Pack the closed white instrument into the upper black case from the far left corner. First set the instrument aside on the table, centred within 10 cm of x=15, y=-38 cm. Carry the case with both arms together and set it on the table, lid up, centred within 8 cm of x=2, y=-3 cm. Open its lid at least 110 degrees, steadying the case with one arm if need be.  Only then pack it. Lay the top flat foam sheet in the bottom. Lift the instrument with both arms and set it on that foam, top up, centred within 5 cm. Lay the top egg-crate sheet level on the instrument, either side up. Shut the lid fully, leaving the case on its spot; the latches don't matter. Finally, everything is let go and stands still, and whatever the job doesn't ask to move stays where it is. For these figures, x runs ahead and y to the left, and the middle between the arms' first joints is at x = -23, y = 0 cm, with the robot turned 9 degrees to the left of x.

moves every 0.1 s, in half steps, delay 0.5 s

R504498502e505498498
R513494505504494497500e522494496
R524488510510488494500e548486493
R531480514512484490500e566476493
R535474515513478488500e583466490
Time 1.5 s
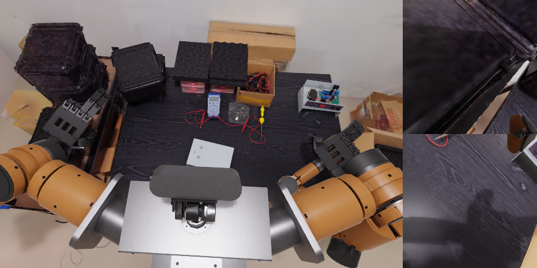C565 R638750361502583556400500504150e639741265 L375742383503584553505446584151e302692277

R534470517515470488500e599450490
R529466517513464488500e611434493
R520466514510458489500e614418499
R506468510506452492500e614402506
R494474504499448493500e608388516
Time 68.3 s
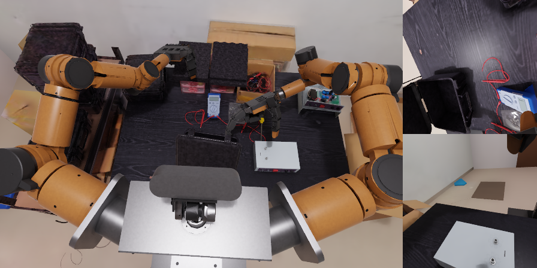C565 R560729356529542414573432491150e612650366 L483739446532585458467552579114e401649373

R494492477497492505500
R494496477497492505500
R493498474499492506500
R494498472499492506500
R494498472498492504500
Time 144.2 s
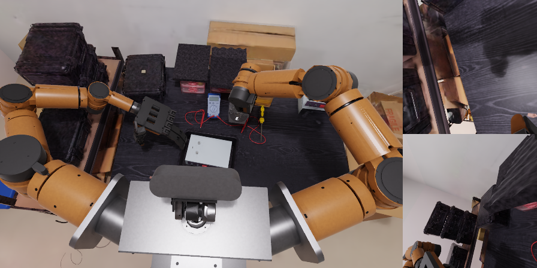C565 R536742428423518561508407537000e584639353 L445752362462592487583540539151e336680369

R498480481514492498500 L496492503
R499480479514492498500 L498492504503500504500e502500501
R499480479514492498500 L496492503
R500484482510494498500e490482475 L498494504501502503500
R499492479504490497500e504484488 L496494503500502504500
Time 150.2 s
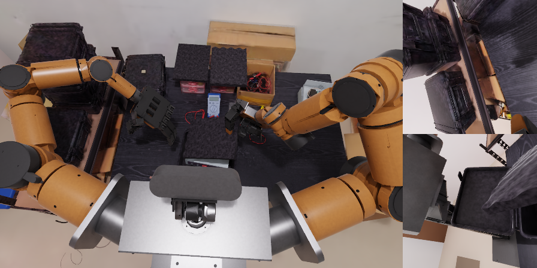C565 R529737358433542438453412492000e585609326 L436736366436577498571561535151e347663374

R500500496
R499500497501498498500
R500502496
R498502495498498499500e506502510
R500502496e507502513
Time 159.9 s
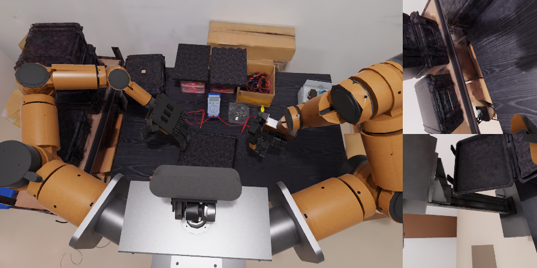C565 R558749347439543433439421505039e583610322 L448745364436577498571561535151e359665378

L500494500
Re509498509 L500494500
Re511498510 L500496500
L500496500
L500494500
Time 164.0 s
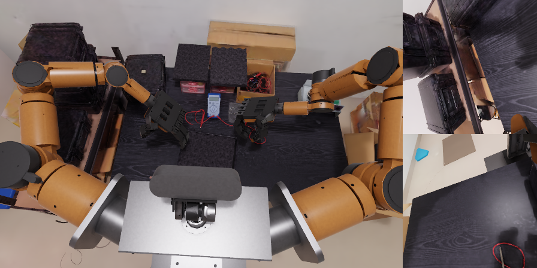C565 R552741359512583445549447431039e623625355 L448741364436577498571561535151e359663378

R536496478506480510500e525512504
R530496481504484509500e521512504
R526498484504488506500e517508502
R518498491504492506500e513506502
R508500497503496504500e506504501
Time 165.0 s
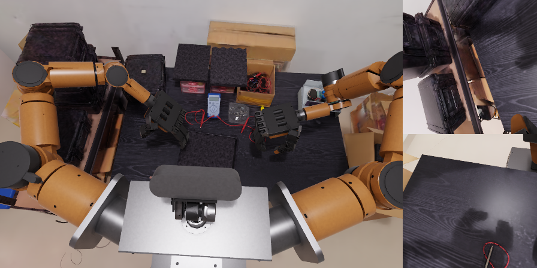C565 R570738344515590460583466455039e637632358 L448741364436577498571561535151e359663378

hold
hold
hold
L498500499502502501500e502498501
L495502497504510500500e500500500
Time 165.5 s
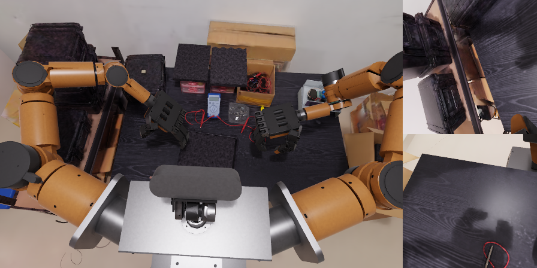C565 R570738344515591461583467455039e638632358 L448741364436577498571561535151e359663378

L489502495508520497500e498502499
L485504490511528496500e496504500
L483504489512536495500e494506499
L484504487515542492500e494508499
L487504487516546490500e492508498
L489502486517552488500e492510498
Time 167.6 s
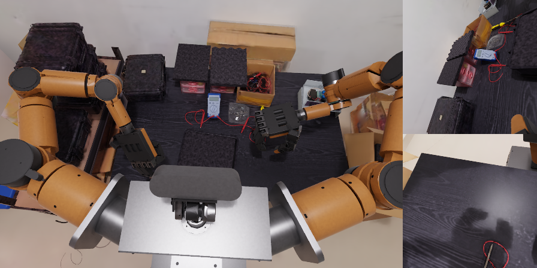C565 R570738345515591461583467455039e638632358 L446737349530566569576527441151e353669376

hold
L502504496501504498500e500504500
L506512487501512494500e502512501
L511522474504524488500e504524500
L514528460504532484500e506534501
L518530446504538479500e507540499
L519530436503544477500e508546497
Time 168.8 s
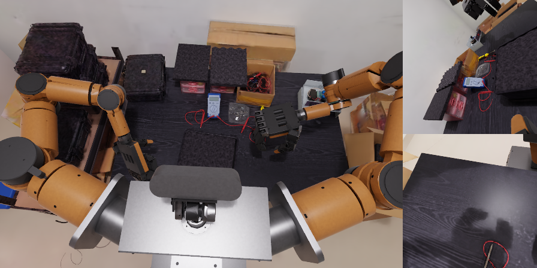C565 R570738345515591461583467455039e638632358 L451743338562555557557518420151e353677376

L498502468498514490500e504518496
L499500488499506497500e501506498
hold
hold
hold
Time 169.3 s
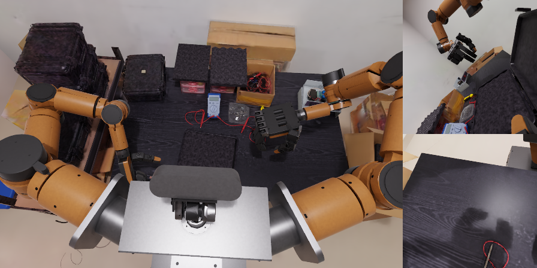C565 R570738345515591461583467455039e638632358 L454746319589536529529508405151e354688374

hold
R500500500500500500528 L500500500500500500460
R500500500500500500528 L500500500500500500460
R500500500500500500509 L500500500500500500471
L500500500500500500473
hold
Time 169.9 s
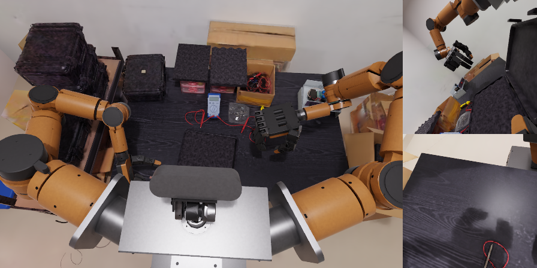C565 R570738345515591461583467455039e638632358 L453747316591534525524506403151e355690374

hold
hold
hold
hold
R500500500500500500530 L513500497
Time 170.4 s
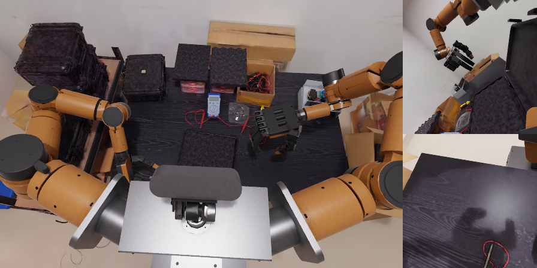C565 R570738345515591461583467455067e638632358 L453747316591534525524506403083e355690374

R500500500500500500530 L525502495
R500500500500500500510 L528502494
L528500494e528520498
L520500496e518524496
R500500500500500500530 L518494500
R500500500500500500530 L520488505
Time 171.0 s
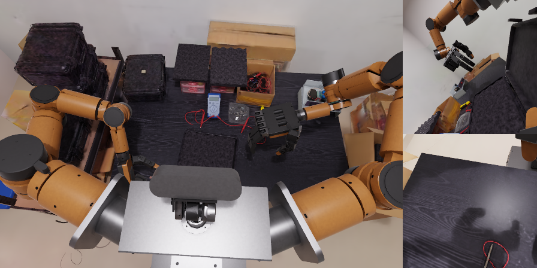C565 R570738345515591461583467455092e638632358 L455747316591534525525506403083e357690374

R500500500500500500510 L523486507
L521488506
R500500500500500500524 L512486513e507506499
R500500500500500500525 L504482518e501506498
R500500500500500500509 L504480518
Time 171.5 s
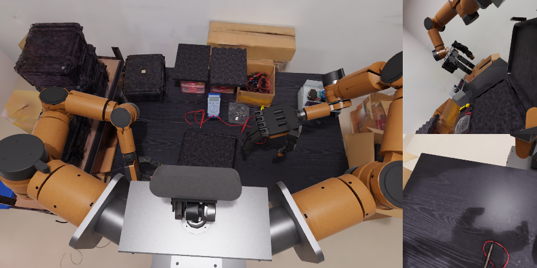C565 R570738345515591461583467455121e638632358 L461746315591534525525506403083e363693375

L504480520
L505480521
L504484515
L504486515
L504484520
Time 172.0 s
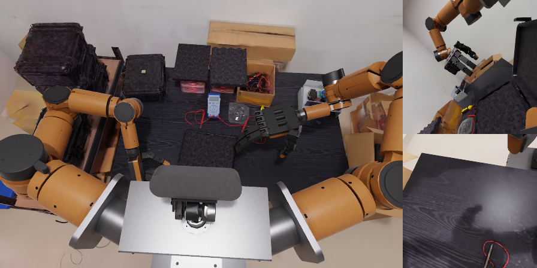C565 R570738345515591461583467455150e638632358 L465742319591534525524506403084e366692375

L504482522
L504482522
L504484522
L504488518e500500500
L504488520
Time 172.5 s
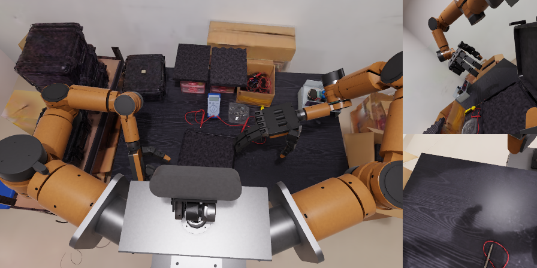C565 R570738345515591461583467455150e638632358 L466737323591534525524506403084e367689376

L504488522
L505488525
L503488524
L503488524
L504490520
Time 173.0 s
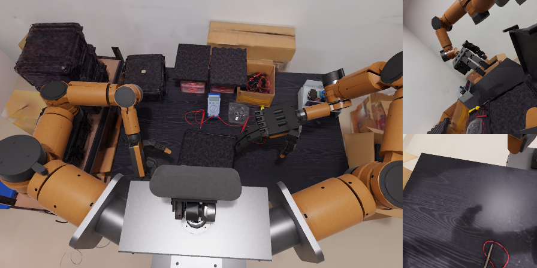C565 R570738345515591461583467455150e638632358 L467733329591534525524506403084e367687377

L505492521
L505492525
L504494527
L504494527
L504494527
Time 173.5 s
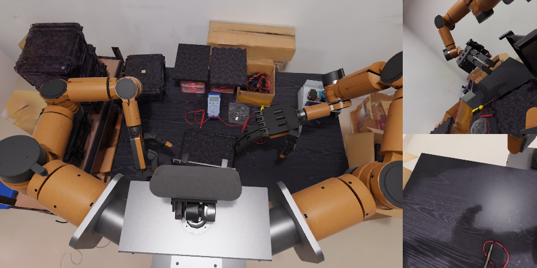C565 R570738345515591461583467455150e638632358 L468730335591534525524506403084e368685377

L504494520
L501496521
L500498527
L499498529
L500498527
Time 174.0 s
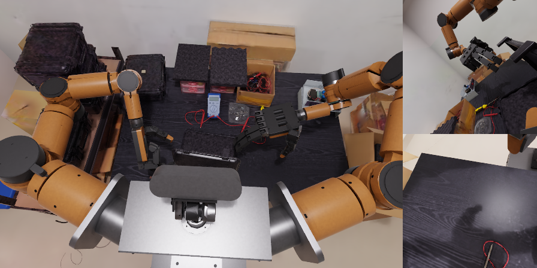C565 R570738345515591461583467455150e638632358 L469728342591534525524506403084e369683378

L500498527
L498498517
R503508508 L490496502500500500513
R503516517 L482494495500500500513
R504520520 L479494496500500500505
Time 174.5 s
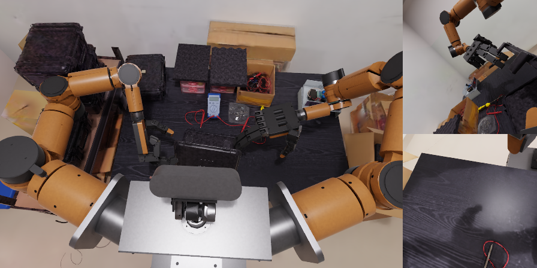C565 R570738345515591461583467455150e638632358 L469728348591534525524506403084e370682378

R504520520 L478494495
R504520520 L478492495
R503512513 L486494497
R503514513 L494496499500500500528
R503518517 L497494501500500500528
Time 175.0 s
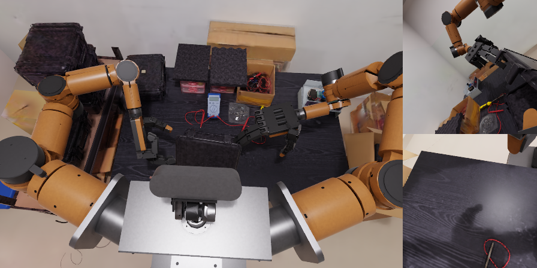C565 R570740347515591461583467455150e637634359 L466726350591534525524506403097e368681378

R503522517 L497492501500500500510
R503522517 L497490501
R503522517 L497490501
R503520517 L497492501
R504522515 L496492500501500498525
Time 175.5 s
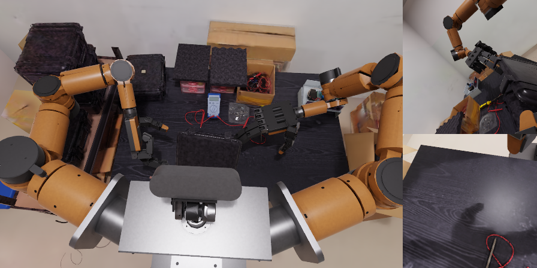C565 R571745352515591461583467455150e635639362 L463725349591534525524506403120e364681378

R502524514 L496492500501500498525
R503524513 L496494503500500500509
R503524513 L496494503
R503526513 L497492501
R501524512 L497492501
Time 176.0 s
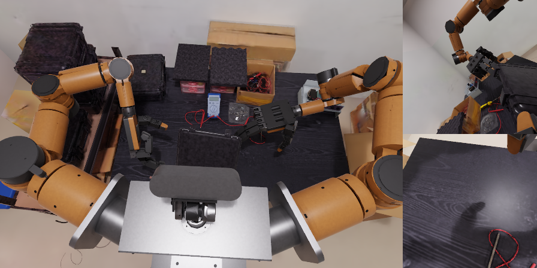C565 R572750356515591461583467455150e634645365 L462723350591534525524506403133e364680378

R502524510 L500496500
R503526508
R502528505
R502528505
R501528507
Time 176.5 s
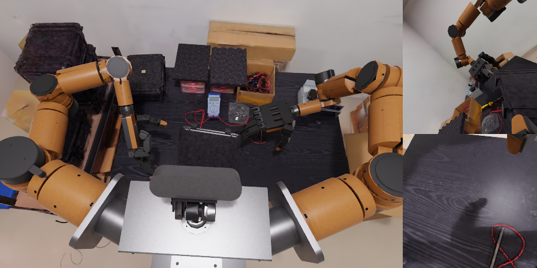C565 R573757360515591461583467455150e632652367 L461721350591533525524506403151e363679378

R502520505
R508516497
R516518495
R513516496
R516510499
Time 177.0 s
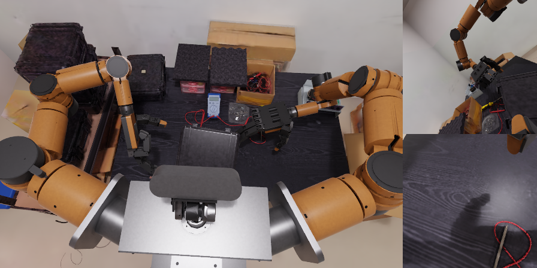C565 R573764362515591461583467455150e630659368 L461720350591533525524506403151e363679378

R522504505
R526504506
R526506506
R525510504
R525512504
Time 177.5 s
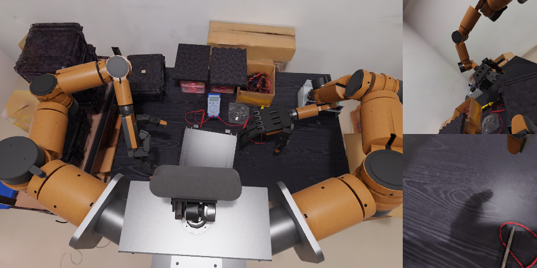C565 R576768362515591461583467455150e631663369 L461720350591533525524506403151e363679378

R514508503
R513500500
R518494500
R521494502
R520494501
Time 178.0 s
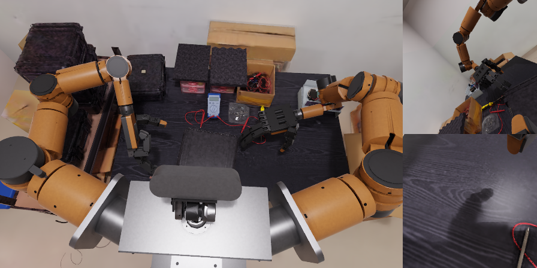C565 R582770363515591461583467455150e634666369 L461720350591533525524506403151e363679378

R516496499
R513496500
R511496501
R506494501
R504492500
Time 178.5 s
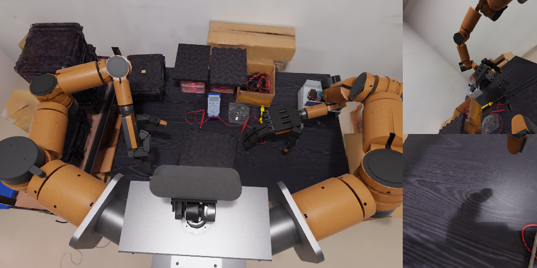C565 R587769363515591461583467455150e636666368 L461720350591533525524506403151e363679378

R504490500
R504490502
R504492502
R504494500
R503494499
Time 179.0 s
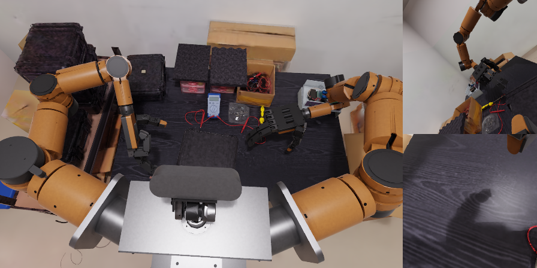C565 R590768363515591461583467455150e637665368 L461720350591533525524506403151e363679378

R502494501
R502494501
R502496501
R502496501
R503496499
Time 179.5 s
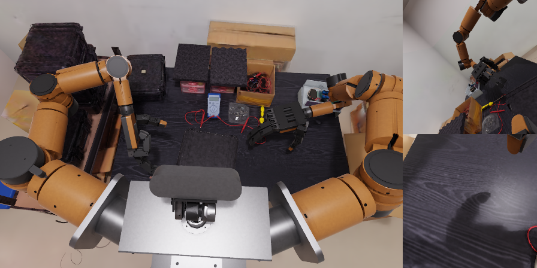C565 R590766363515591461583467455150e638663368 L461720350591533525524506403151e363679378

R503496499
R502496501
R502494501
R502494501
R502496501
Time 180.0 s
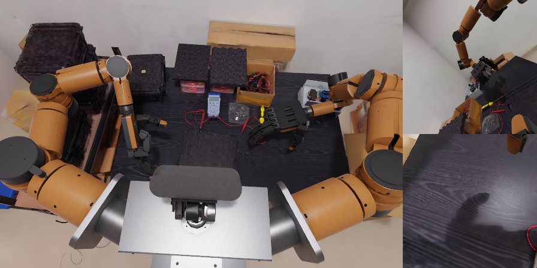C565 R591764364515591461583467455150e639662367 L461720350591533525524506403151e363679378

R502496501
R503496499
hold
hold
hold
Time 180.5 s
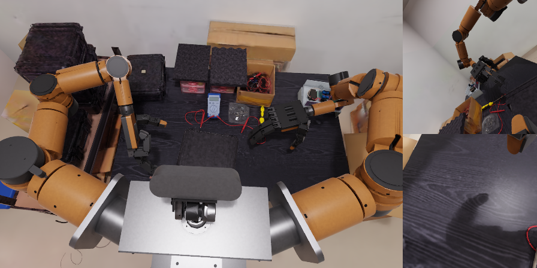C565 R591763364515591461583467455150e639661367 L461720350591533525524506403151e363679378

hold
hold
hold
hold
hold
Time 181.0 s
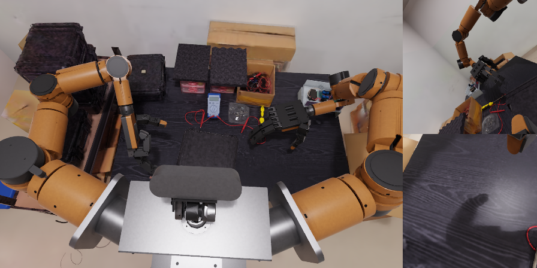C565 R592763364515591461583467455150e639660367 L461720350591533525524506403151e363679378

hold
hold
hold
hold
hold
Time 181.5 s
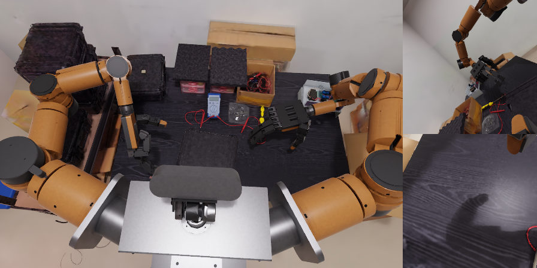C565 R592763364515591461583467455150e639660367 L461720350591533525524506403151e363679378

hold
hold
hold
hold
hold
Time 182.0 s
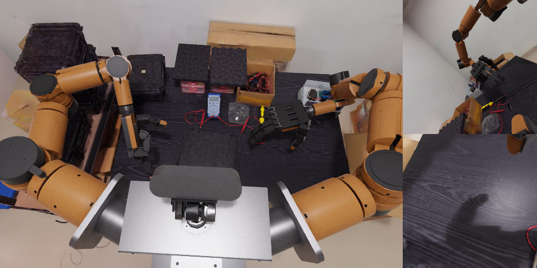C565 R592763364515591461583467455150e639660367 L461720350591533525524506403151e363679378

done
